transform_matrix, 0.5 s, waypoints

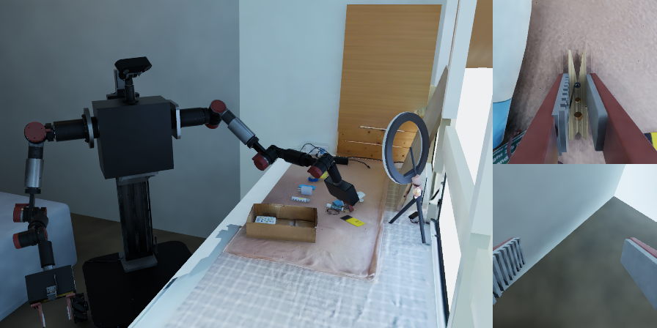R 607 -390 -91, 74 2 -68, 0 -100 -3, 70. L 521 808 16, -5 50 -87, 100 9 -1, 11. Base. Head 28 46. Camera 1875 -318 843, -85 40 -34, 42 91 0
right matrix: 0.675 0.003 0.737 0.607 -0.017 -1.000 0.019 -0.390 0.737 -0.026 -0.675 -0.091; gripper: 0.070
left matrix: -0.071 0.996 -0.051 0.521 0.863 0.087 0.497 0.808 0.500 -0.008 -0.866 0.016; gripper: 0.011
base: 0.000 0.000 0.000
head: 0.489 0.801

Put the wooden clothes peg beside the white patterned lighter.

right matrix: 0.676 0.003 0.737 0.607 -0.018 -1.000 0.020 -0.390 0.737 -0.027 -0.676 -0.091
left matrix: -0.067 0.996 -0.050 0.522 0.864 0.084 0.496 0.806 0.499 -0.010 -0.867 0.036; gripper: 0.000
